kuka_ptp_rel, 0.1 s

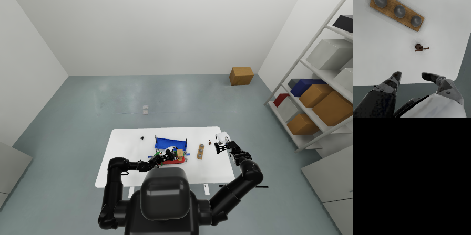R joints 117 -50 -74 82 -59 -22 11, 485 -409 174, 22 11 -97, 96 12 24, 30, tips -1 123 194, 0 172 211, -15 121 160, -37 126 155, -59 132 151. L joints -75 11 8 -91 40 41 28, 407 -86 113, 3 -85 -53, 100 5 -3, 71, tips 4 87 198, 5 187 210, 18 115 159, 40 119 155, 62 123 151. Camera -51 -45 1141, 63 -3 -77, -3 -100 2

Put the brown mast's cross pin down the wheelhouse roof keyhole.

R: PTP_REL {A1 -1.71, A2 1.04, A3 2.32, A4 1.20, A5 5.28, A6 0.25, A7 -5.13}
R: GRIP(26.6)
L: PTP_REL {A1 0.14, A2 3.44, A3 -0.67, A4 -2.43, A5 1.69, A6 -1.03, A7 0.21}
L: GRIP(76.6)
